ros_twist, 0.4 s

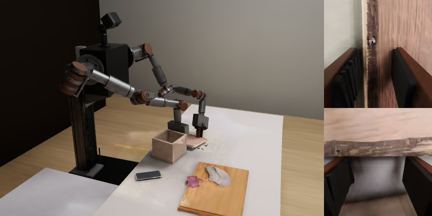R 434 59 27, 7 3 -100, 92 -39 6, 46. L 533 211 30, 5 -50 -86, -35 -82 45, 26. Camera 940 -1679 936, -32 88 -34, 94 34 0

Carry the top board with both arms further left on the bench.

right_twist: {linear: {x: 0.005, y: 0.008, z: 0.032}, angular: {x: 0.03, y: 0.01, z: -0.01}}
right_gripper: {position: 0.046}
left_twist: {linear: {x: 0.001, y: 0.014, z: 0.030}, angular: {x: 0.00, y: 0.00, z: 0.00}}
left_gripper: {position: 0.026}
